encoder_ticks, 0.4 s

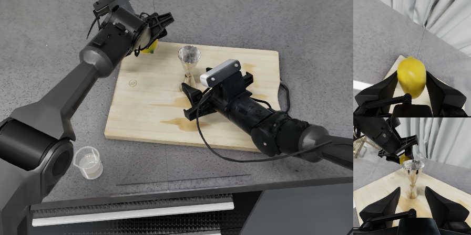R joints 32 89 -42 1 -25 0, 376 -56 79, 81 49 -33, 52 -85 0, 61. L joints -30 118 -108 17 48 -60, 501 58 88, 64 -10 -76, 25 -91 33, 59. Camera -103 31 711, 53 -5 -85, -8 -100 0
2409,3058,1574,2059,1769,2049,61,1702,3386,821,2241,2595,1365,59

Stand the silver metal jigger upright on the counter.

2408,3138,1507,2056,1736,2053,58,1699,3388,819,2244,2597,1362,47
